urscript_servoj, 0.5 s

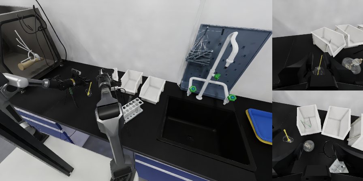R joints 35 108 -92 -17 41 28, 439 -32 187, 64 22 -74, 31 -95 -2, 84. L joints -11 99 -52 1 -16 -2, 467 204 148, 89 -17 -43, -19 -98 -1, 29. Camera -136 -410 746, 70 23 -68, 32 -95 0
servoj([0.6192, 1.8919, -1.6142, -0.2880, 0.7073, 0.4866]) # right
rq_move(39) # right
servoj([-0.1984, 1.7274, -0.8991, 0.0111, -0.2854, -0.0316]) # left
rq_move(181) # left

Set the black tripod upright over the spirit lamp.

servoj([0.4217, 1.7248, -1.2694, 0.0226, 0.3569, 0.0093]) # right
rq_move(0) # right
servoj([-0.1991, 1.4972, -0.7657, -0.0174, -0.2555, -0.0065]) # left
rq_move(178) # left
